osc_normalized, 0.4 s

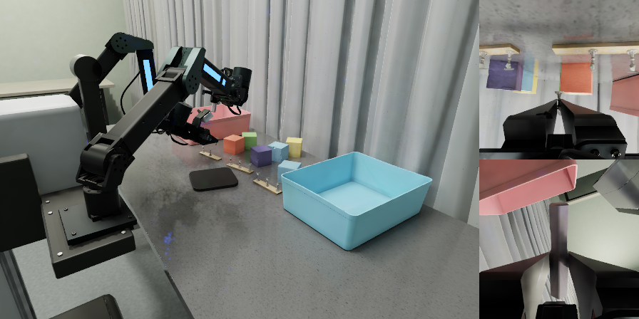R 513 184 233, 8 98 -19, -94 14 30, 20. L 474 136 80, 89 -4 -45, 2 100 -6, 5. Camera -80 -836 470, 52 76 -39, 82 -57 -1

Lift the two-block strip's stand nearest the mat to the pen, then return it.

[0.000, 0.000, 0.000, 0.000, 0.000, 0.000, 1.00, 0.019, -0.040, -0.186, 0.065, -0.013, 0.077, 1.00]
